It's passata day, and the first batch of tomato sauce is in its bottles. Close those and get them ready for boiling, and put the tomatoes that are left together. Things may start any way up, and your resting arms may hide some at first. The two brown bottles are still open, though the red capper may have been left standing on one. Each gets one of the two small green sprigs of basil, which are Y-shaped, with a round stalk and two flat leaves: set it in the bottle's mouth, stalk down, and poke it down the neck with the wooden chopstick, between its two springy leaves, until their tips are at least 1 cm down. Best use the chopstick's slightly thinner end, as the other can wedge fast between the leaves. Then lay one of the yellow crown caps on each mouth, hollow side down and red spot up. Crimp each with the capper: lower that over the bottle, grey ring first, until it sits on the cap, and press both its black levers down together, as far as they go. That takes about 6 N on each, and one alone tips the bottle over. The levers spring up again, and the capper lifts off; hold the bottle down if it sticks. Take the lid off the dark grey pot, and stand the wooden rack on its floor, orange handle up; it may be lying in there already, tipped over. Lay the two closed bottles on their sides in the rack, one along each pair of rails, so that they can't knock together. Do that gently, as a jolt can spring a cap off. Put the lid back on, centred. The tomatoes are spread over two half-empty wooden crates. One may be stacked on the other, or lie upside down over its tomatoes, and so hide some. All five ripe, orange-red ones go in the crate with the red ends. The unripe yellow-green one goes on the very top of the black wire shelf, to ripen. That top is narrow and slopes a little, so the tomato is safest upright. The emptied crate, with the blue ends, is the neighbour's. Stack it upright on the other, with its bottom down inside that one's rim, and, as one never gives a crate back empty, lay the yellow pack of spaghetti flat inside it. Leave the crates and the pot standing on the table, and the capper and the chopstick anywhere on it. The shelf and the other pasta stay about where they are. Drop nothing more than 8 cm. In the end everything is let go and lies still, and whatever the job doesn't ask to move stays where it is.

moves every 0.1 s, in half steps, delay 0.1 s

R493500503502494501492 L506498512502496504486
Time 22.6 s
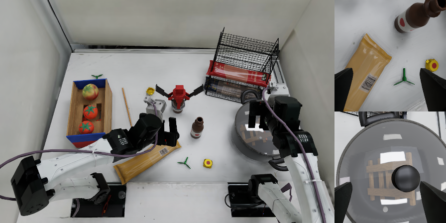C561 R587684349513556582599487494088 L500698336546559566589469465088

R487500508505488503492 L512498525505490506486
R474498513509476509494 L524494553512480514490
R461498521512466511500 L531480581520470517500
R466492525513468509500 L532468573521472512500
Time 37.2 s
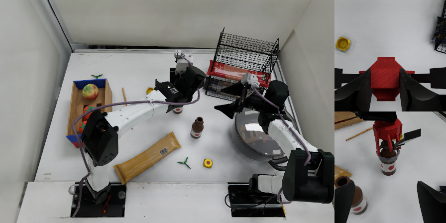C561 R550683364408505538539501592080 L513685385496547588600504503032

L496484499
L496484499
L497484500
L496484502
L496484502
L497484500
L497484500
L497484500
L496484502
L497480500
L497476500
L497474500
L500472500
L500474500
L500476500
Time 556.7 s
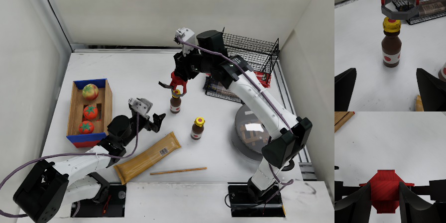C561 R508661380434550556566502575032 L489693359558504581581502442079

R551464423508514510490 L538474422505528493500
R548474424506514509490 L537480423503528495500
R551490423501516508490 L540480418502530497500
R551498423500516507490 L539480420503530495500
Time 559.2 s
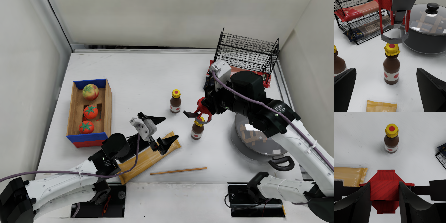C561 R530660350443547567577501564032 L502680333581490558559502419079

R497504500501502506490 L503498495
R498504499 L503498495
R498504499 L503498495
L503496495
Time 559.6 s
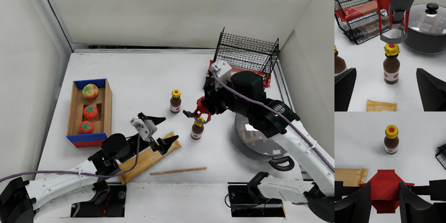C561 R529660350443546568577501564032 L502680333581490558559502419079

L503496495
L502498497
R497502498 L502496497
L502498497
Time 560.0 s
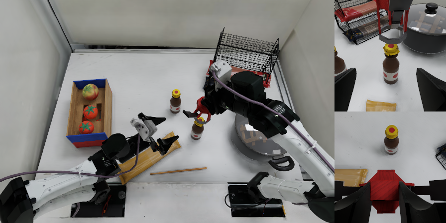C561 R529660350443546568577501564032 L502680333581490558558502419079

L501498498
L501496498
L501496498
hold
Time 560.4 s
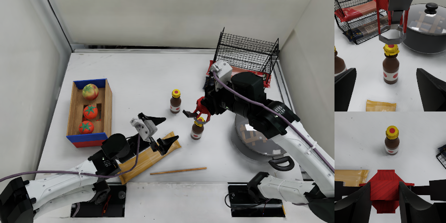C561 R529660350443545568577502564032 L502680333581490558558502419079

hold
hold
hold
L501496498
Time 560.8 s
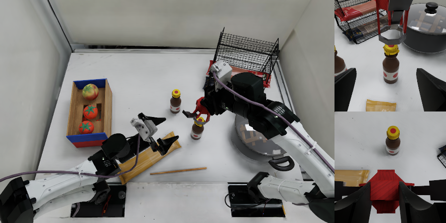C561 R529660350442545568577503564032 L502680333581491558558502419079

L501494498
L501494498
L501494498
L501494498
L501494498
R500506500 L501494498
R499512502 L500494500
R499516502 L500496500
R498516503498502499490 L500496500
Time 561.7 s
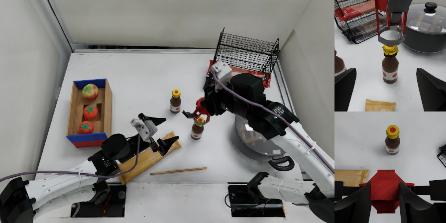C561 R529661350443545568577502563032 L502680332581491558558502419079

R498512503 L500496500
R496510502 L500496500
R498508503 L500496500
R499506502
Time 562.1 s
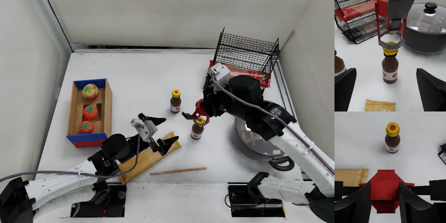C561 R529663350443546568578502563032 L502680332581491558558502419079

hold
hold
hold
hold
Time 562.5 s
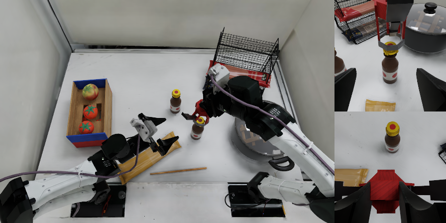C561 R529664350443546568578502563032 L502680332581490558558502419079

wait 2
R500504500
R500508500
R500512500
R499514502
R499514502
R499512502
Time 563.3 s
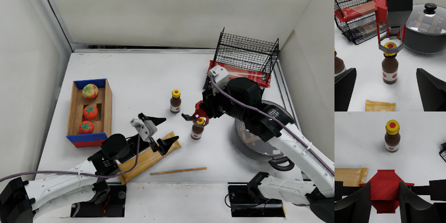C561 R529666350444546568578502563032 L502679332581490558558502419079

R499506502
hold
hold
hold
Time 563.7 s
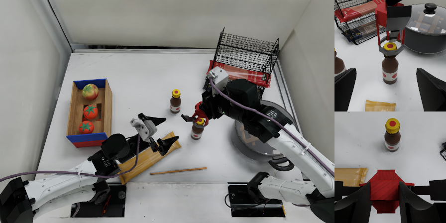C561 R529667350444546568578502563032 L502679332581490558558502419079

hold
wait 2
R500506500
R500510500
R500514500
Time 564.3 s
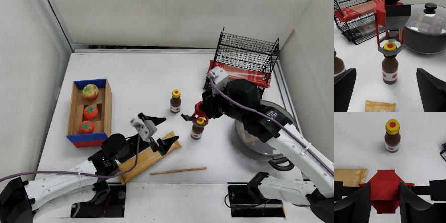C561 R529667350443546568578502563032 L502679332581490558558502419079

R500516500
R500514500
R500512500
R500506500
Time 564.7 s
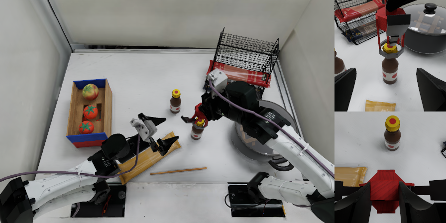C561 R529670350444547568578502563032 L502679332581490558558502419079

hold
hold
hold
hold
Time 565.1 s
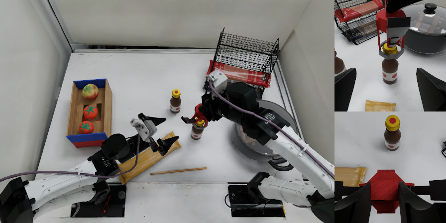C561 R529671350443546568578502563032 L502679332581490558558502419079

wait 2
R500506500
R500510500
R500514500
R499514502
R499512502
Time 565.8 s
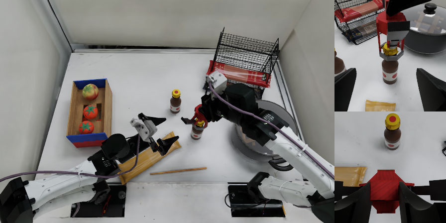C561 R529672350444546568578502563032 L502679332581490558558502419079

R499510502
R499510502
R499508502
R499504502
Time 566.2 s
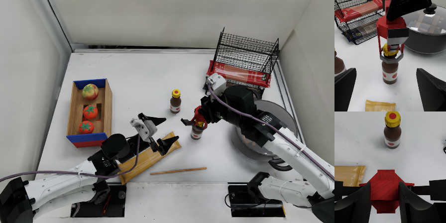C561 R529675350444547568578502563032 L502679332581490558558502419079

hold
hold
hold
hold
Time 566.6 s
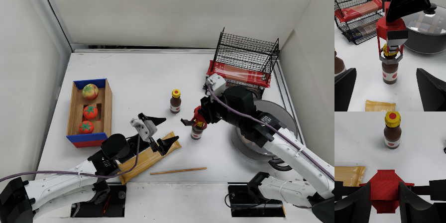C561 R529675350443546568578502563032 L502679332581490558558502419079

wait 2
R500506500
R500510500
R500516500
R500516500
R500514500
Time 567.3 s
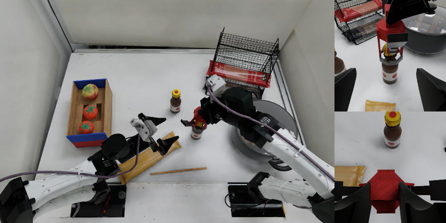C561 R529677350444546568578502563032 L502679332581490558558502419079

R499512502
R499512502
R499512502
R499508502
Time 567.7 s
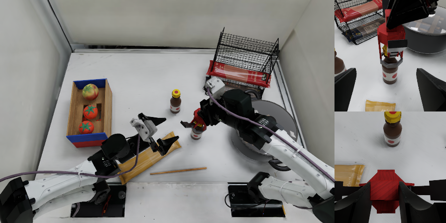C561 R529679350444547568578502563032 L502679332581490558558502419079

hold
hold
hold
hold
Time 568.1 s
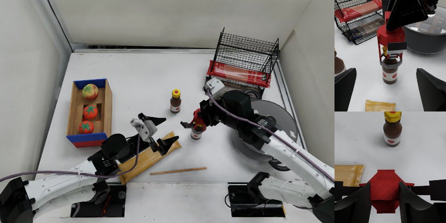C561 R529680350443546568578502563032 L502679332581490558558502419079

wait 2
R500504500
R500508500
R500512500
R500514500
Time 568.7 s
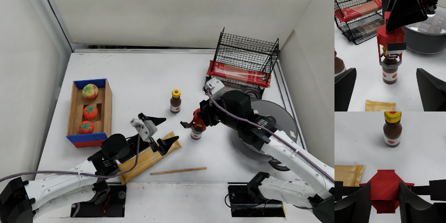C561 R529681350443546568578502563032 L502679332581490558558502419079

R500514500
R500512500
R500512500
R499510502
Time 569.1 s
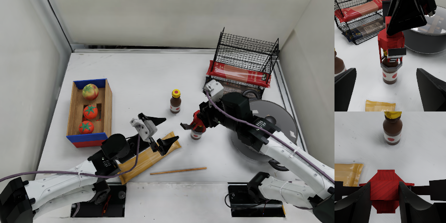C561 R529683350444547568578502563032 L502679332581490558558502419079

R499506502
hold
hold
hold
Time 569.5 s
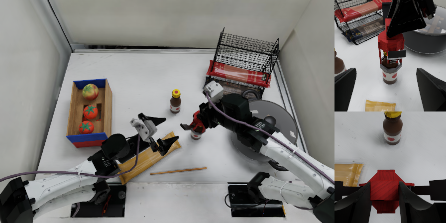C561 R529684350443546568578502563032 L502679332581490558558502419079

hold
R500506500
R500510500
R500514500
R500516500
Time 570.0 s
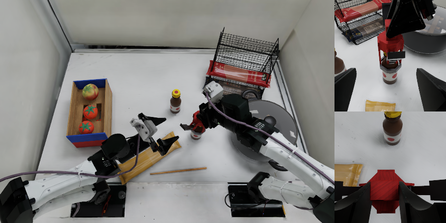C561 R529685350443546569578502563032 L502679332581490558558502419079

R500518500
R500518500
R500516500
R498516499
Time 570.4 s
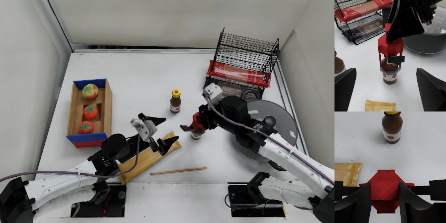C561 R529688350444546569578502563032 L502679332581490558558502419079

R500516500
R501518498
R500516497
R500500500500500500490
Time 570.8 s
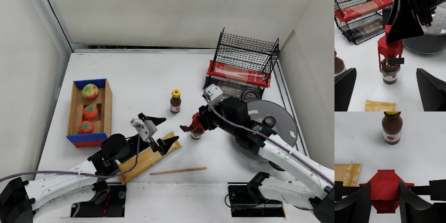C561 R529688350443544569578502563032 L502679332581490558558502419079

hold
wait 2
R500500500500500500529
R500500500500500500529
R500500500500500500527
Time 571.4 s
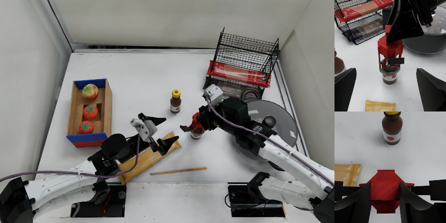C561 R529688350443544570578502563045 L502679332581490558558502419079

R501504498
R502508497
R502508497
R502508497
R507502490
R513494485
R522478472
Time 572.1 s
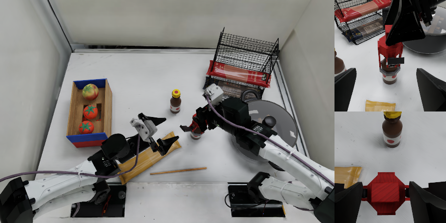C561 R529687350442542570578502563060 L502679332581490558558502419079

R531470459493500495500
R539462451492500494500
R541456448492500494500
R535466454491500491500
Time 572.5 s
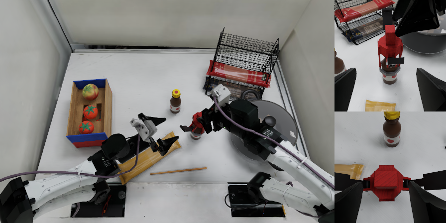C561 R532680346442539571578502563060 L502679332581490558558502419079

R530484460488500489500
R519504472486500488500
R515516481486500488500
R511518488489500492500
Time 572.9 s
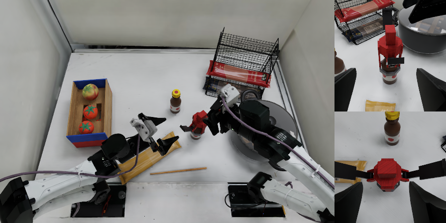C561 R536675342442539571578502563060 L502679332581490558558502419079

R507512490490500493500
R506508492492500494500
R506508492493500495500
R505506493493500495500
